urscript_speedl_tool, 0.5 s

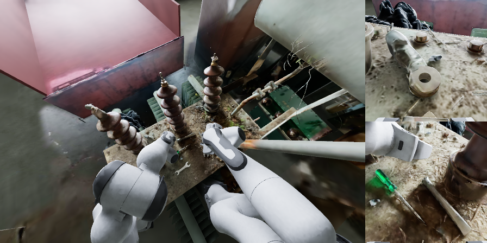R 137 750 183, -53 84 11, 20 0 98, 52. L -210 941 203, -56 64 53, 69 0 72, 36. Camera 962, 0 92 39, 100 0 0

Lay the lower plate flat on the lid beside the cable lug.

speedl(in_tool([0.000, 0.000, 0.000, 0.00, 0.00, 0.00]), a=5) # right
rq_move(82) # right
speedl(in_tool([-0.001, 0.001, -0.001, 0.00, 0.00, 0.00]), a=5) # left
rq_move(88) # left
